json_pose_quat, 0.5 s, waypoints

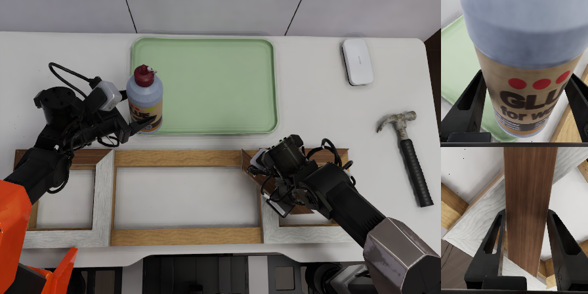R 216 -179 81, 6 9 -99, 73 -69 -2, 37. L 401 121 140, 49 -77 -40, -82 -57 8, 69. Camera 146 1 873, 21 -6 -98, -2 -100 6
{"right": {"position": [0.216, -0.179, 0.081], "rotation": [0.029, -0.918, -0.394, -0.044], "gripper": 0.037}, "left": {"position": [0.401, 0.121, 0.140], "rotation": [0.285, 0.752, -0.368, 0.467], "gripper": 0.069}}

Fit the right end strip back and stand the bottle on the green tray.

{"right": {"position": [0.208, -0.239, 0.084], "rotation": [0.019, -0.962, -0.266, -0.054], "gripper": 0.014}, "left": {"position": [0.432, 0.111, 0.128], "rotation": [0.274, 0.703, -0.343, 0.559], "gripper": 0.047}}
